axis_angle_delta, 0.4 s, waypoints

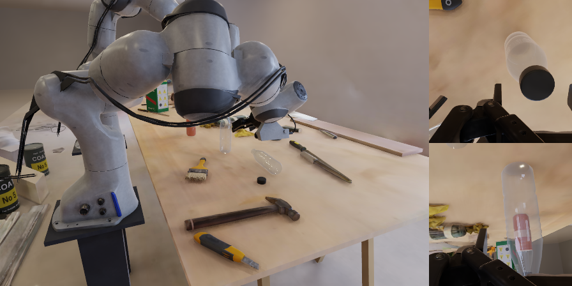R 527 -98 136, -16 80 -58, -99 -13 9, 86. L 509 7 207, 1 1 -100, 53 84 1, 65. Camera 33 -1018 450, 35 87 -34, 93 -37 0

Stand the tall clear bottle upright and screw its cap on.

right position: 0.9 -11.3 2.1; rotation: -0.84 0.26 -0.47 35.8; gripper: 6.5
left position: 0.1 -0.8 4.1; rotation: -0.13 0.00 -0.99 23.9; gripper: 8.6
